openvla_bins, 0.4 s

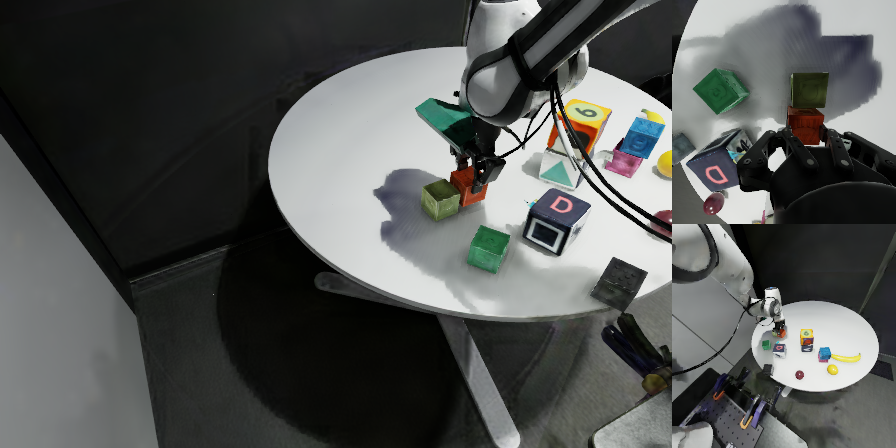R 264 -86 877, 6 71 70, -39 -63 67, 49. Camera 649, -7 -69 -72

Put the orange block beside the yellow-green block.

128 135 134 127 129 129 23
